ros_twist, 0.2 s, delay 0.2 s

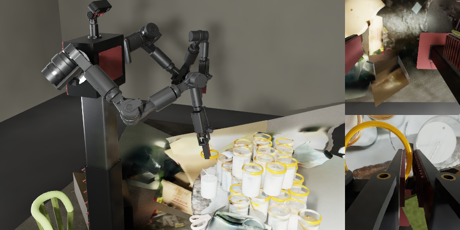R 574 -163 176, 22 0 -98, 0 -100 0, 9. L 369 463 252, -2 -2 -100, 4 -100 2, 86. Camera 981 -1740 959, -32 88 -34, 94 34 0

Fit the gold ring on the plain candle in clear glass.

right_twist: {linear: {x: 0.019, y: -0.062, z: -0.001}, angular: {x: 0.00, y: 0.00, z: 0.00}}
right_gripper: {position: 0.000}
left_twist: {linear: {x: 0.000, y: 0.000, z: 0.000}, angular: {x: 0.00, y: 0.00, z: 0.00}}
left_gripper: {position: 0.086}
